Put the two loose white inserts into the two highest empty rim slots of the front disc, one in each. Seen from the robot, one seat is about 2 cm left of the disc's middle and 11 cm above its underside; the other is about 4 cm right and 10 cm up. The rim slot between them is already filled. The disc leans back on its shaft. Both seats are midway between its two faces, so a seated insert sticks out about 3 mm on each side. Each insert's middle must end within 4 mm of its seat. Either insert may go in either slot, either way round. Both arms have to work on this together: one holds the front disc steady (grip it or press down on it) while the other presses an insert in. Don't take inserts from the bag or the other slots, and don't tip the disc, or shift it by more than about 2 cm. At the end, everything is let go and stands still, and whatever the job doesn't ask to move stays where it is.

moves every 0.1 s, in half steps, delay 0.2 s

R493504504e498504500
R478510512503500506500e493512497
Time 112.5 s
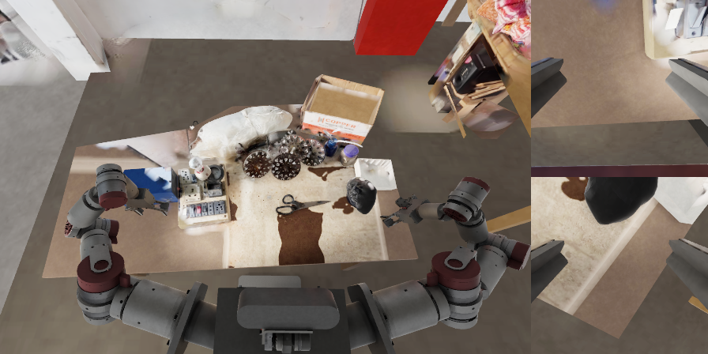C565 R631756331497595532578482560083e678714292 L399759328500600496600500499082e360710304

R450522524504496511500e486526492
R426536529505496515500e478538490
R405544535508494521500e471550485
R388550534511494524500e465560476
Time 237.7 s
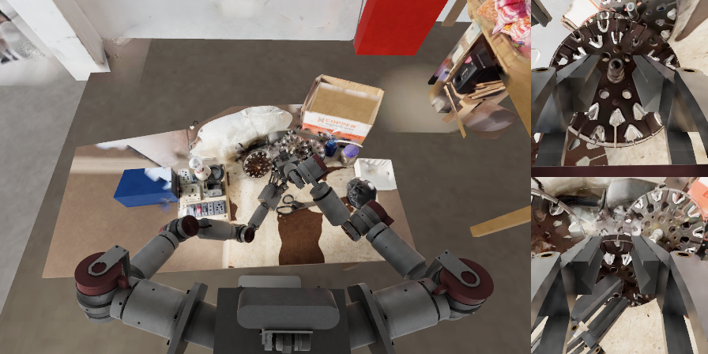C565 R527760394494575565594483529026e581719304 L532778387546517587555571457029e441723306

R522496489503490504500
R530502488503492506500
R530502488501492506500
R530502488501490504500
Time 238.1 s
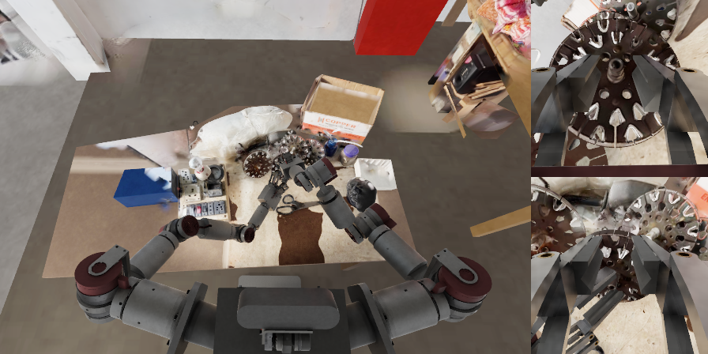C565 R530758391489574566593484533027e585724303 L532778387546517587555571457029e441723306

R528502488501492504500
R529504490503492506500 L497500494
R529504490503490506500 L493500487
R531508492501490506500 L491500483
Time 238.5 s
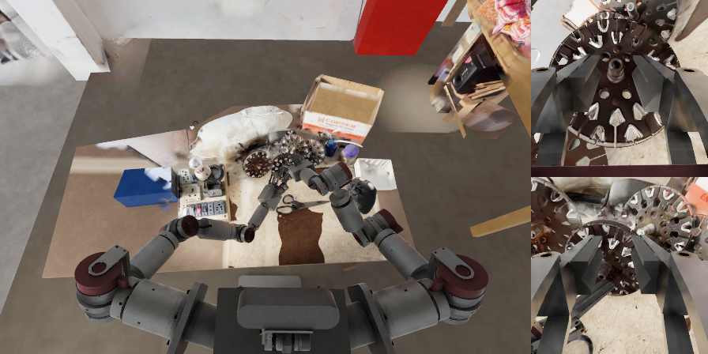C565 R535757389482573566591487539027e593730302 L532778387546516587555571457029e441723306

R531506492501490506500 L489500486
R531506492503490506500 L491500485
R527506493503490506500 L491500487
R527512491501490506500 L489500486495500497500
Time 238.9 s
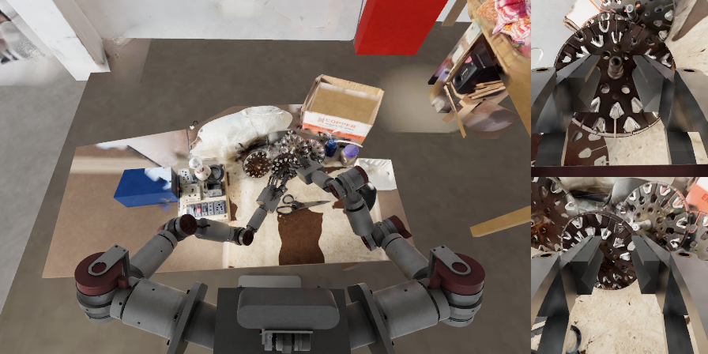C565 R540758387473571566588490547027e602736299 L531777384546516587555571457029e439723307

R526512487501490506500 L486500482491498496500
R525514483503488506500 L484500483491498496500
R525514483503488506500 L484500483491498494500
R525516483501488506500 L485500485491498494500
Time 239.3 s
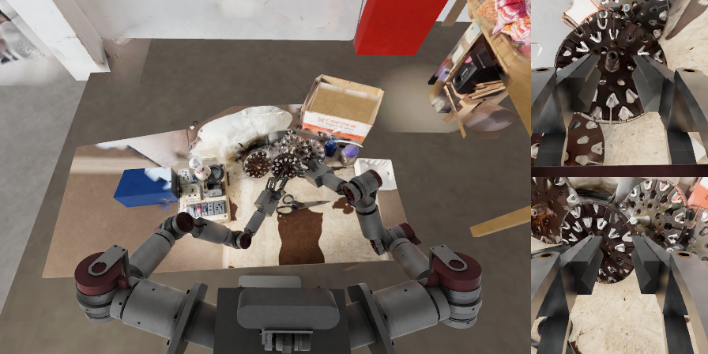C565 R544759385465568564584493554027e611741296 L529777380546519587557568454029e436723309

R518512490501494504500 L490500492
R512516487501496504500 L493500493495500497500e484506501
R502518481503492504500 L490502492493498495500e480506502
R504522477501490504500 L488504490491498494500
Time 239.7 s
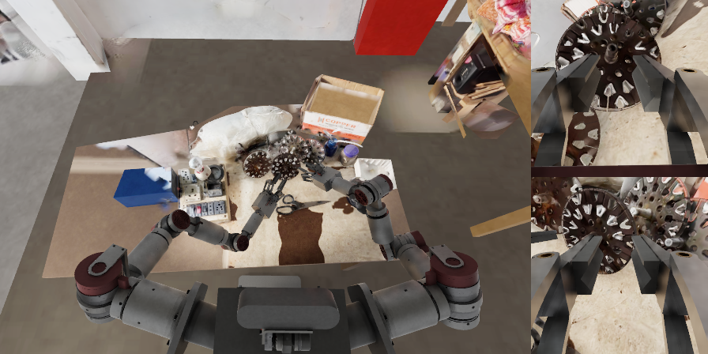C565 R548761382458565563580495559027e620744291 L527777378546522586560564452029e432723311

R506524476501490504500 L490502490489498494500
R506522478501492506500 L488502492489498494500
R506522476501492506500 L490502492491498494500
R503516483 L493502495495498497500
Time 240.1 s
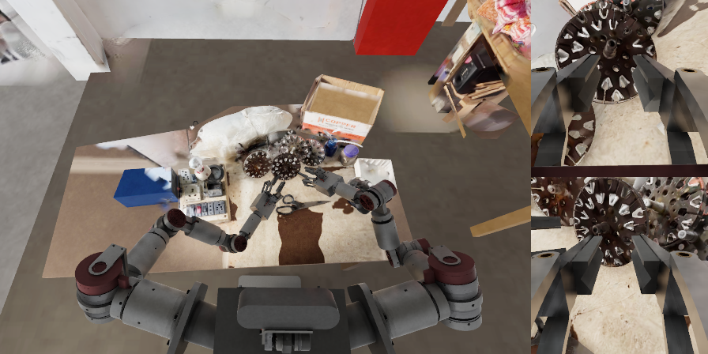C565 R548765377450562560576497565027e626747285 L525778375547527584563557447029e429723312

R499518486500496502500 L493502495493498495500
R495520483502494502500 L493502493491500494500
R494524479 L491502494491498494500
R493522477500496502500 L489502494491498496500
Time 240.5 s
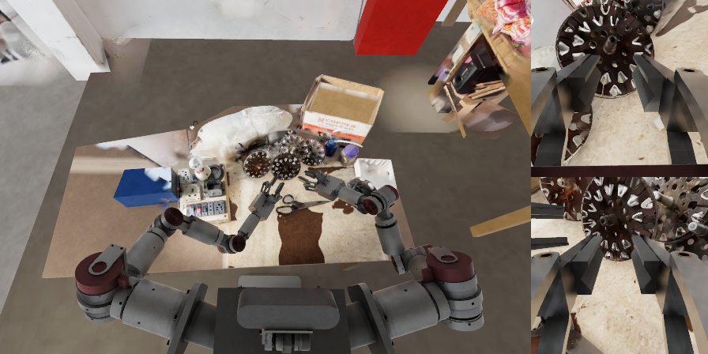C565 R548768375447560559573498568027e630749281 L524778374547529584566552446029e427723313

R493522477501494504500 L490502492491498494500
R493524477501494504500 L491502494491498494500
R497518484 L493502495493500495500
R497518484500496502500 L493502495493498495500
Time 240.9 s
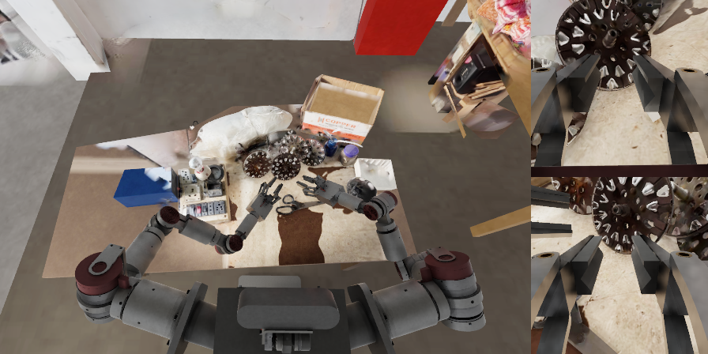C565 R547771370443558558571498571027e633750275 L522778372547532582568546443029e423723314

R492518481500494502500 L491502494491498496500
R493522477500494502500 L492502491491498494500
R494522479500494502500 L491502494491498494500
R494524479501496504500 L490502492491498494500
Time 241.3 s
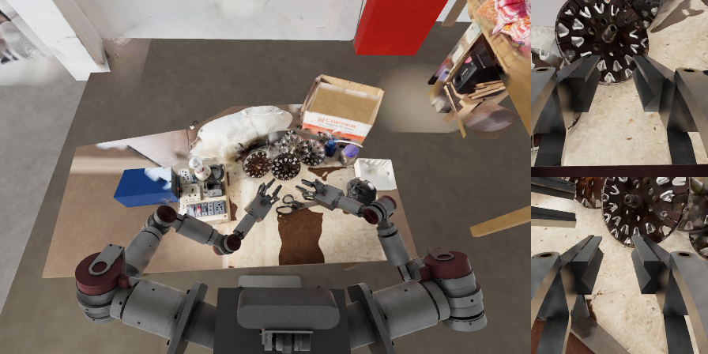C565 R545775366440557556568499574027e636751271 L520778371548535581571539441029e420723314

R492520479501496504500 L490502492491498494500
R495518483 L493502495493500497500
R497516484500496502500 L491502494491500496500
R495514485 L488502492488498492500
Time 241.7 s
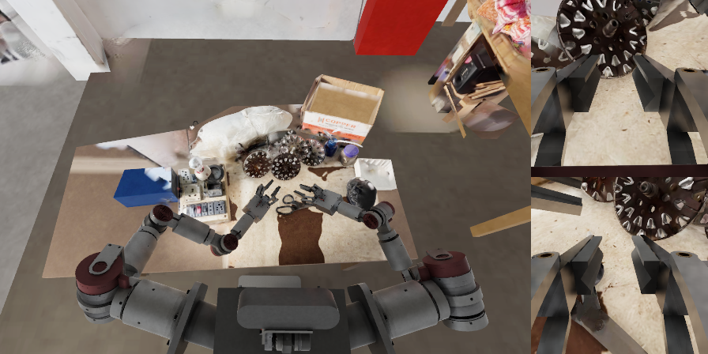C565 R544779363437555555566500575027e638751267 L519779369548539579573532439029e417723315

R495516485500496502500 L488502492489498494500
R495514485 L490502492491498494500
R497514486500496502500 L493502493491498494500
R496512489 L493504493491498496500
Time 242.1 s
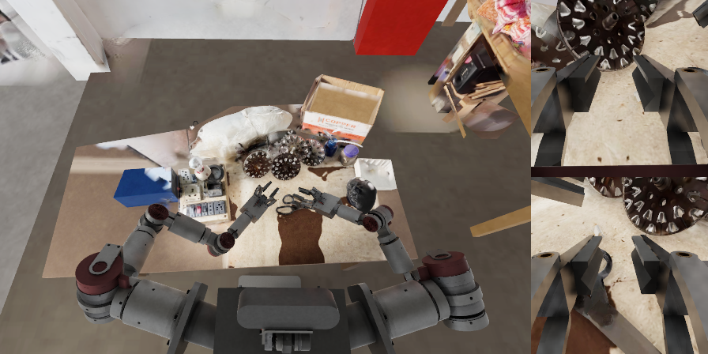C565 R543781360435554554564500577027e639751265 L517779367549542576575525438029e414722316

R498510492 L493502495495498497500
R499504496 L493502495493498497500
L493502493491500496500
L491500494491498494500
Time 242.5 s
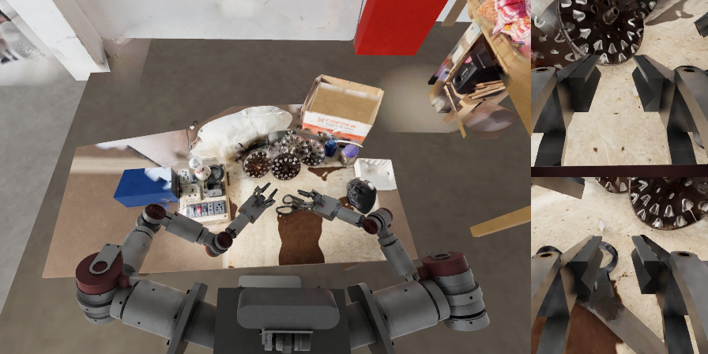C565 R543783358434553553563500578027e641751263 L516779366550544574576519438029e412722316

L491502494493498495500
L493502493493500495500
L495502495493500495500
L493502497495498497500
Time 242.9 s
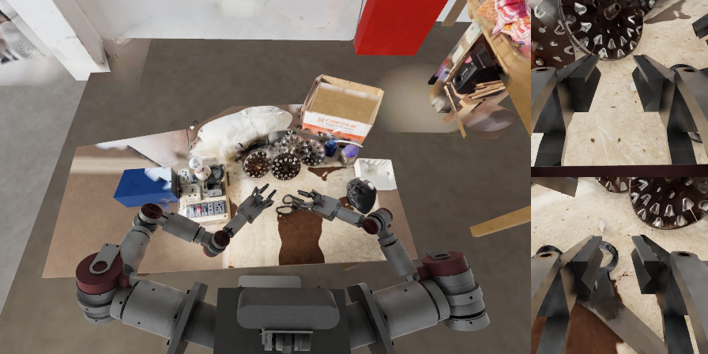C565 R543783358434553553563500578027e641751263 L514779364552547572577512437029e409722316

L495502495495498497500
L495502497495498497500
L495502497495500497500
L495500497
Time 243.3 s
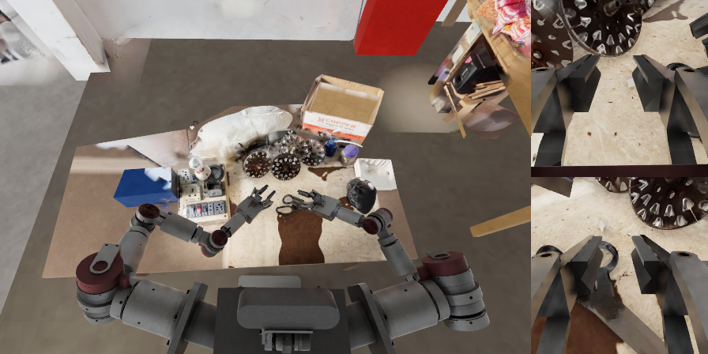C565 R543783358434553553563500578027e641751263 L514779364552548571578508438029e407722316

L495500497496498499500
L497502496495498497500
L497502496495500497500
L495502497
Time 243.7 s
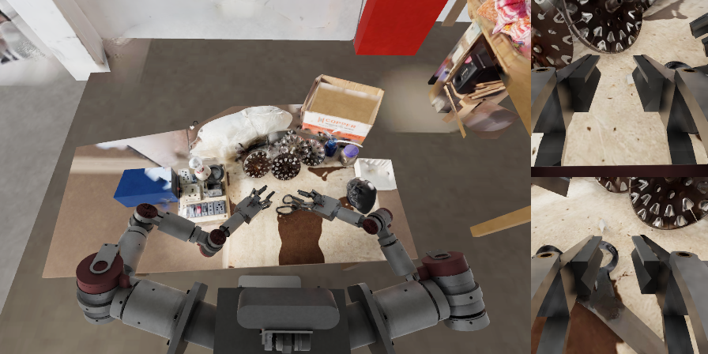C565 R543783358434553553563500578027e641751263 L513780363552549570578504438029e405722316

L495500497496500499500
L497500496495498497500
L496500499495498497500
L497500496
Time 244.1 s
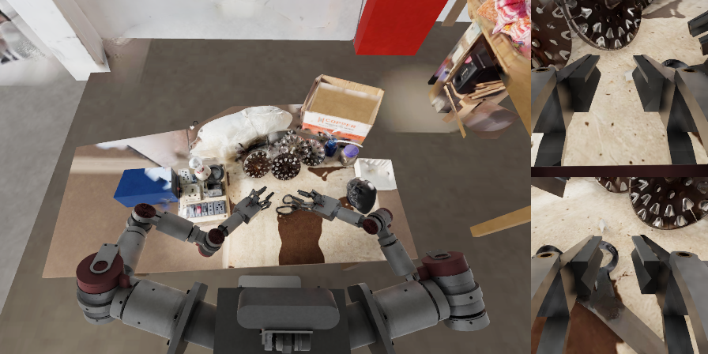C565 R543783358434553553563500578027e641751263 L512780362553550568579501438029e404722316

hold
hold
hold
hold
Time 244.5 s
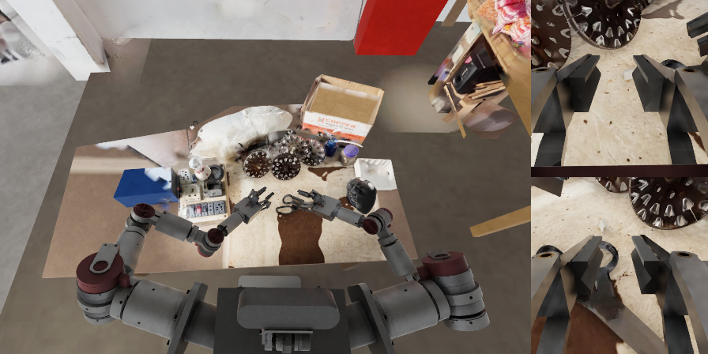C565 R543783358434553553563500578027e641751263 L512780361553551568579499438029e405721316

L505506503493496504500
L509512506485490507500
L518512509480486510500
L522512508478486512500
L519504504485490507500
L519504504487492507500
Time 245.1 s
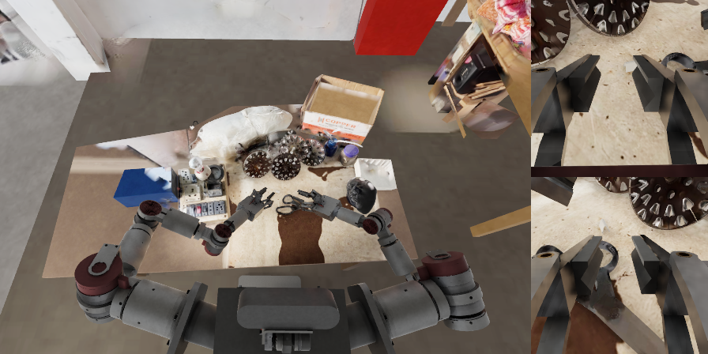C565 R543783358434553553563500578027e641751263 L513784362545562564583497445029e411719318

L515510505483490509500
L517506505483490507500
L513502502491494504500
L511502502493494504500
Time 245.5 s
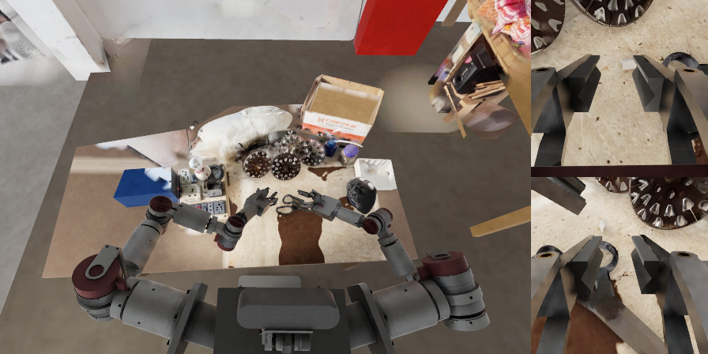C565 R543783358434553553563500578027e641751263 L516786364535573559588497452029e422714320

L511506504489494506500
L513504504489492506500
L513504504489492504500
L511502502491496504500
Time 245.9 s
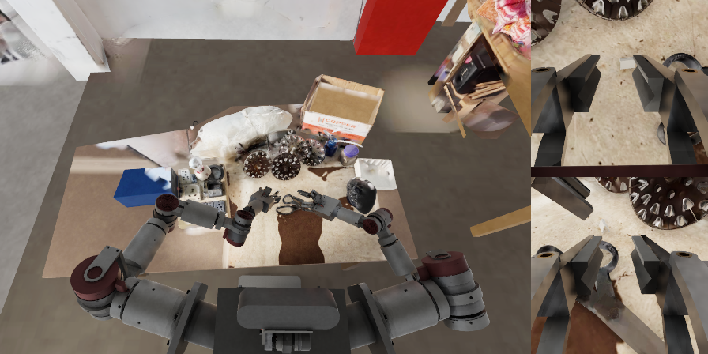C565 R543783358434553553563500578027e641751263 L518787364530578556590497456029e427711320

L509502502493496504500
L509504502493496504500
L508504500493496504500
L508502500494496503500
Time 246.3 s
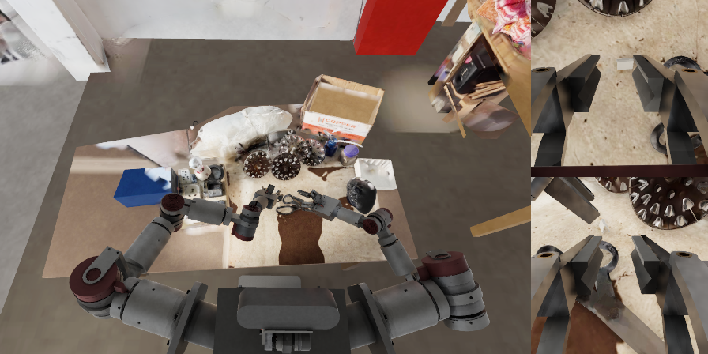C565 R543783358434553553563500578027e641751263 L519788365525582551592497460029e433708320

L508502500494496503500
L506502501494496503500
L506502501496496503500
L504502501496498503500
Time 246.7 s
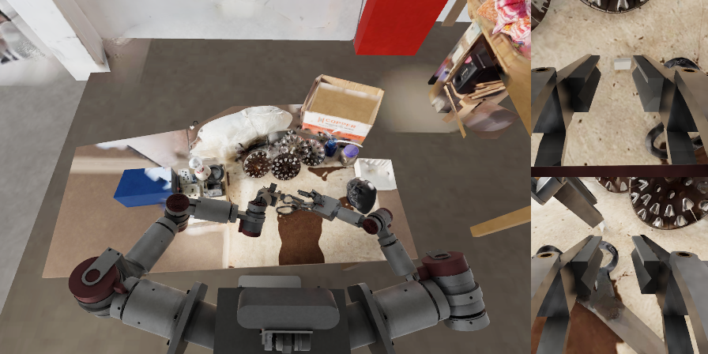C565 R543783358434553553563500578027e641751263 L520789365521585548593498463029e438706319

L504502501496498503500
L504500501496496501500
L506500501496498501500e516480499
L506502501496498503500e518478499
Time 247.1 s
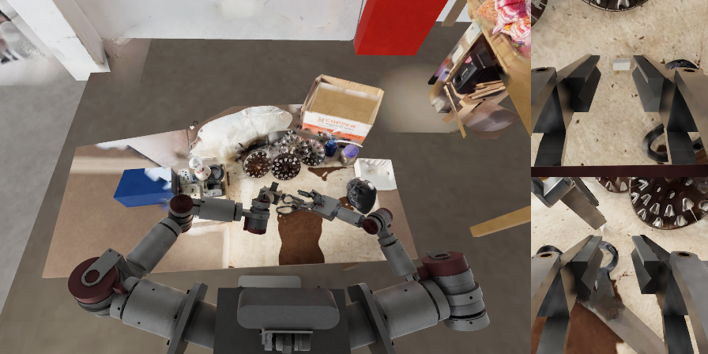C565 R543783358434553553563500578027e641751263 L521790366518587546594499465029e442705317

L505500505496498503500
L506500501496498503500
L504502501496496503500
L506502499494498501500
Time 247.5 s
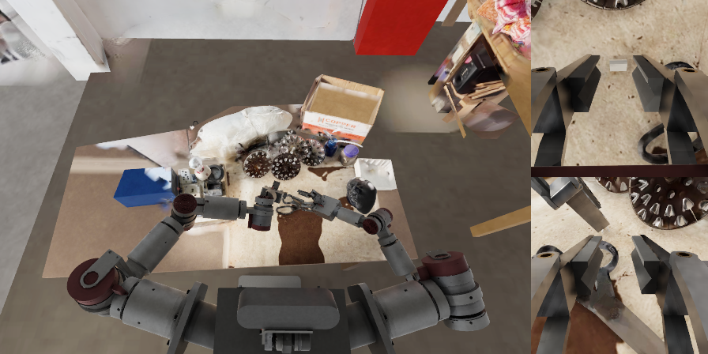C565 R543783358434553553563500578027e641751263 L522791366516588544594499467029e445702317

L504502499496498501500
hold
hold
hold
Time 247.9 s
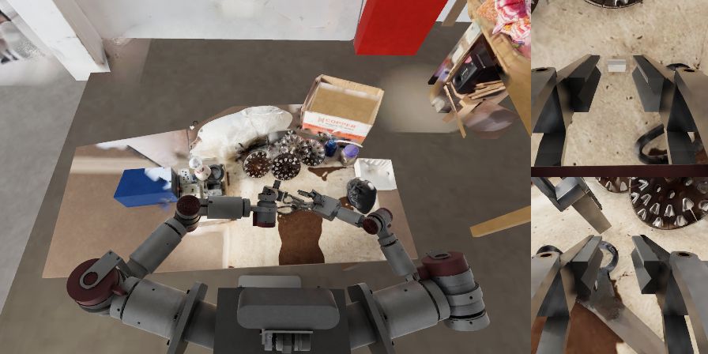C565 R543783358434553553563500578027e641751263 L522791366514590541595499468029e448701315

hold
L501502504
L501506504
L502508502
L500506502
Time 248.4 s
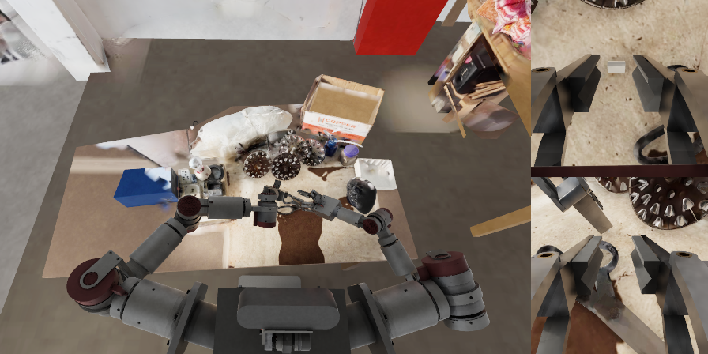C565 R543783358434553553563500578027e641751263 L522791367514590542595499469029e448701315

L500506502
L501506504
L502506502e506488501
L500506502e504488501
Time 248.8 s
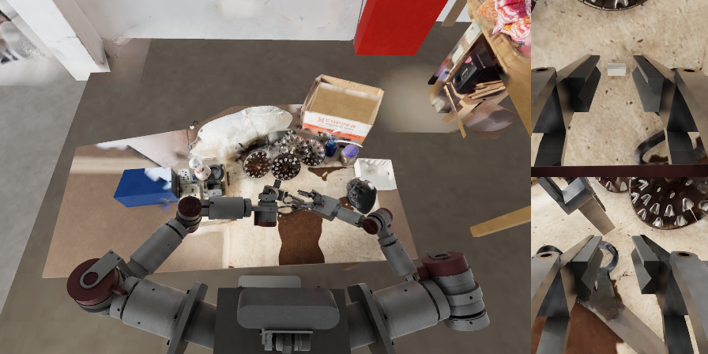C565 R543783358434553553563500578027e641751263 L523792368514590542595499469029e449701315

L499502506
hold
L500504502
L500504502500502500500
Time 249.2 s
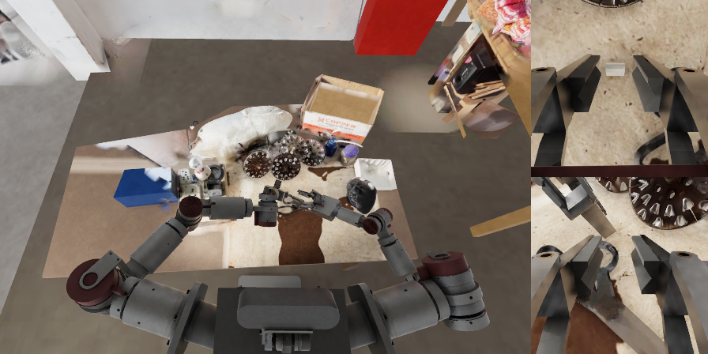C565 R543783358434553553563500578027e641751263 L523793367514590542595499468029e449701314

L502504502
L500506502
L500506500
L500506500e508490498
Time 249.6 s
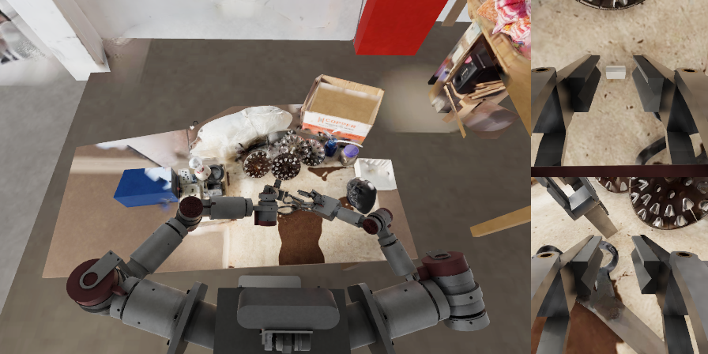C565 R543783358434553553563500578027e641751263 L523794368515590542595499468029e450701314

L500504502e508488498
L500500502500500502495
L500500502500500502495
L502500500500500500491
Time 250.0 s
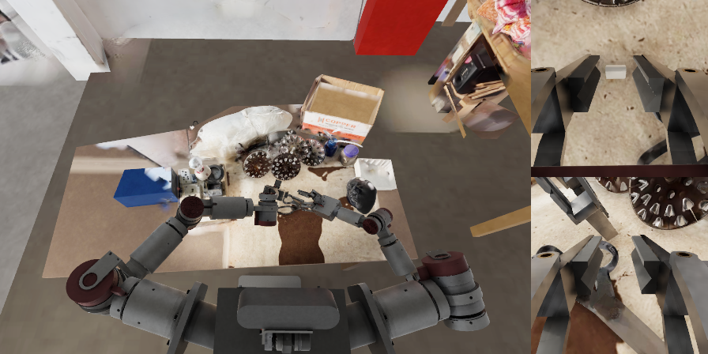C565 R543783358434553553563500578027e641751263 L523795368515590541595500468030e450700314

L500500500500500500493
hold
hold
hold
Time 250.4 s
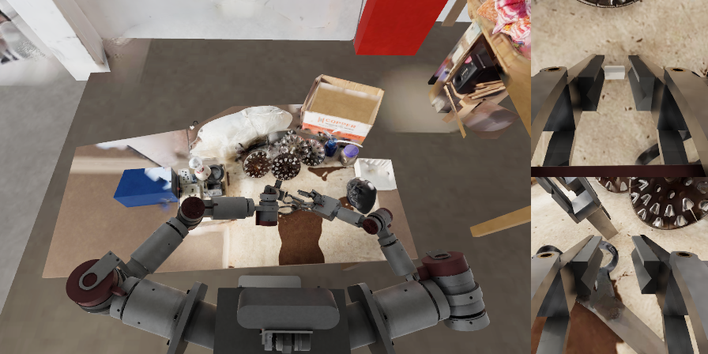C565 R543783358434553553563500578027e641751263 L524795368515590541595500467021e451700314

hold
L500500500500500500495
L500500500500500500495
L500500500500500500495
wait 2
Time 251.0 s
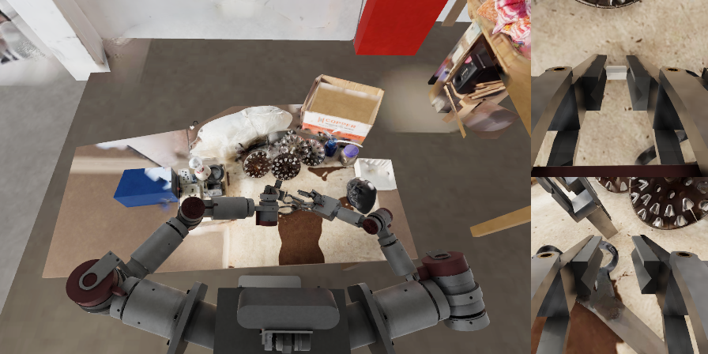C565 R543783358434553553563500578027e641751263 L524795368515590541594500467017e451700314

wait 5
L497494494504500497500
L492486489507500496500
L482488489513502495500
L478494490515504495500
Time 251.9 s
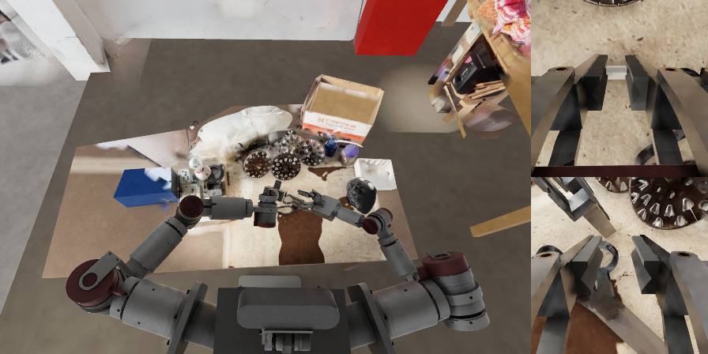C565 R543783358434553553563500578027e641751263 L523794367515589543595499468016e449700315

L474498491517504495500
L480500494511502496500
L480500492512502498500
L478498490515500495500
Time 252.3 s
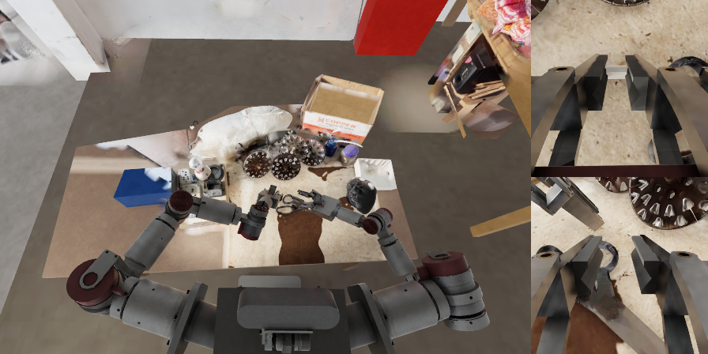C565 R543783358434553553563500578027e641751263 L518793364520583552594499466016e439702320

L475500485515504495500
L473500487517504495500
L482500491511502496500
L484502489511502496500
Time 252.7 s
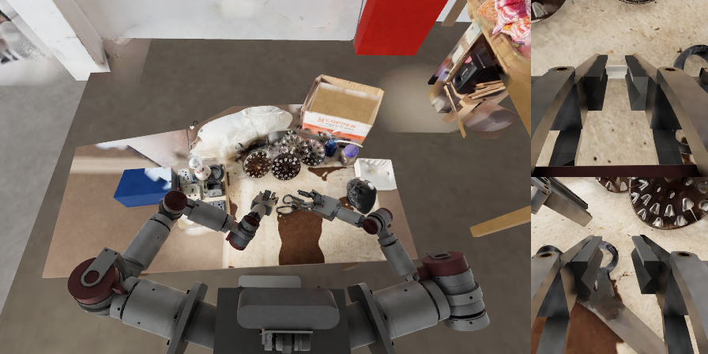C565 R543783358434553553563500578027e641751263 L513792363523575562594499466016e434706321

L479498488515500495500
L474502483515502495500
L476502482515502495500
L484502489510502498500
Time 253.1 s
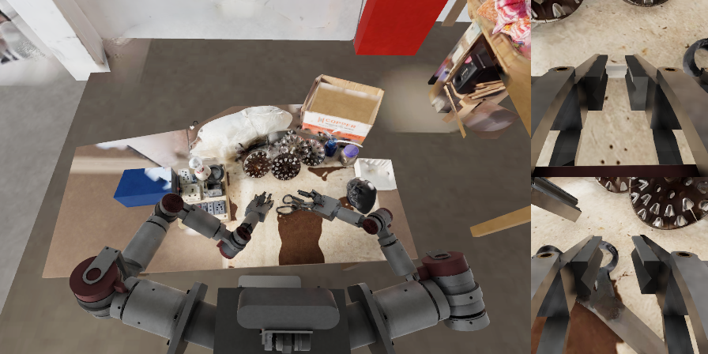C565 R543783358434553553563500578027e641751263 L510791361526569568594499466015e430710320

L484502489511502496500
L481500487515502493500
L478506482515502495500
L479504486513500495500
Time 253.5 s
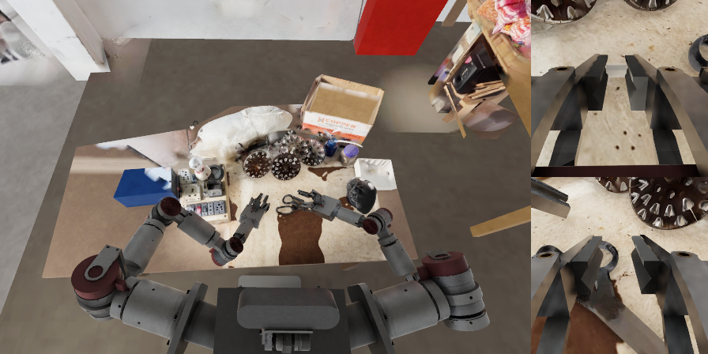C565 R543783358434553553563500578027e641751263 L506791359529560574594499465015e426715318

L483504487511502496500
L486502489509502496500
L486502489509502496500
L488502490510500498500
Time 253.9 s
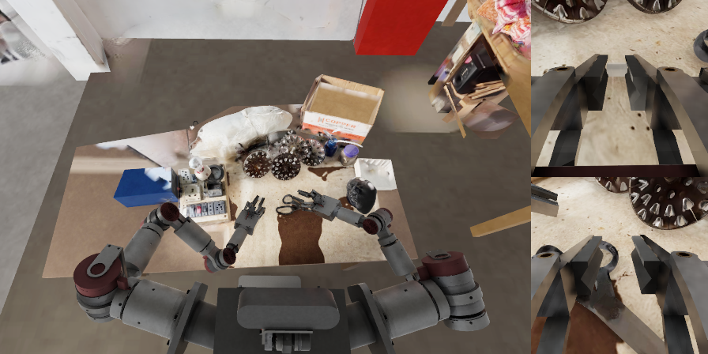C565 R543783358434553553563500578027e641751263 L502791357531552580593499464015e424721316

L488502490508500498500
L492502489506502497500
L492502491506502497500
L491502494506500499500
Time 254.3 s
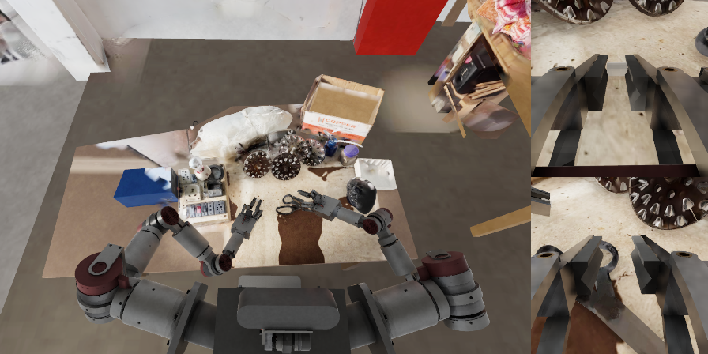C565 R543783358434553553563500578027e641751263 L499792355532546582593499464015e422724314

L493502493506500499500
L495500495506502497500
L497502494
L495502497504500499500
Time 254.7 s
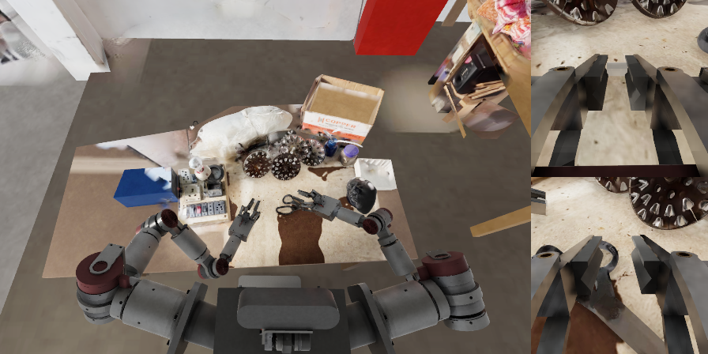C565 R543783358434553553562500578027e641751263 L497792354533542584593500463015e421726312

L495500497
L497500494504500497500
L497500496
L497502496
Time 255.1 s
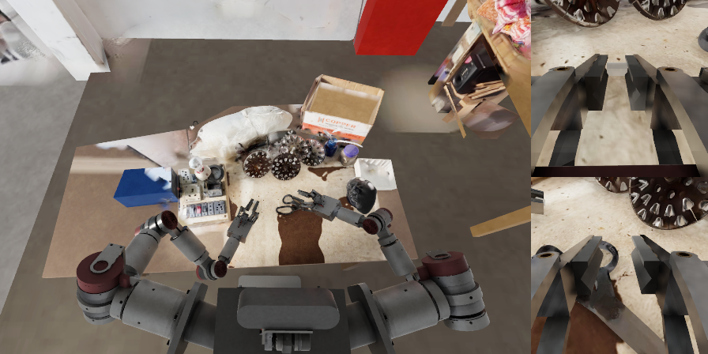C565 R543783358434553553562500578027e641751263 L496792353534539585593500463015e421727311

L497500496502500500500
L497500496504500499500
L497502494
L497502494502502500500
